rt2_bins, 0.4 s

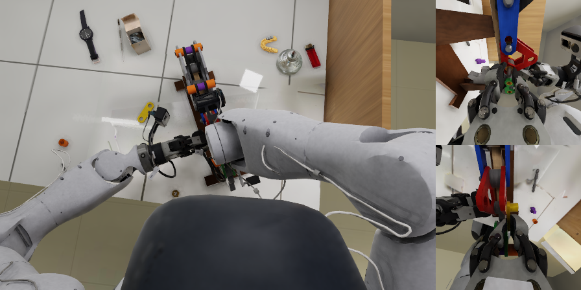R 374 16 178, 20 8 -98, 42 -91 1, 5. L 378 70 159, 42 -91 1, -1 0 100, 11. Camera 177 14 1030, 21 2 -98, 11 -99 0

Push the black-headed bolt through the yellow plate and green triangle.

0 128 128 128 127 128 128 212 128 128 128 128 128 128 244
